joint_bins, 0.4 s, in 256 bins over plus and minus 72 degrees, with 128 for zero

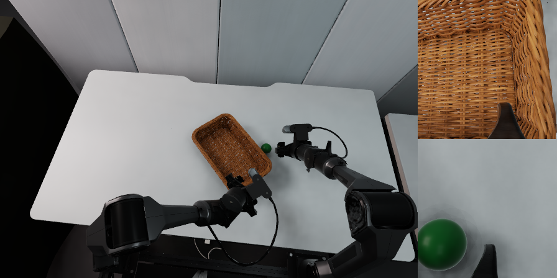R joints 6 109 -52 1 5 -6, 418 -250 66, 55 8 -83, 15 -99 0, 70. L joints -71 110 -63 68 29 -71, 233 -84 102, 56 -25 -79, -72 -63 -31, 53. Camera 14 16 886, 44 5 -90, 10 -99 0

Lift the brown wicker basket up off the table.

128 128 128 128 128 128 179 132 137 121 134 122 125 132
